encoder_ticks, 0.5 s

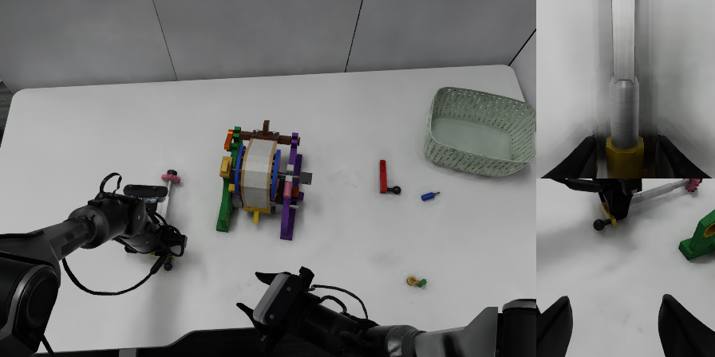R joints 72 102 -27 21 -41 -9, 166 43 100, 48 73 -49, 83 -55 0, 51. L joints -11 104 -45 1 30 -6, 282 235 16, 7 -2 -100, -14 -99 1, 33. Camera 14 11 861, 43 0 -90, -4 -100 -2
2866,3206,1744,2286,1585,1948,51,1918,3228,1534,2057,2391,1983,33

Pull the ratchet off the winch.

2866,3206,1744,2286,1585,1948,50,1918,3230,1536,2057,2387,1983,0
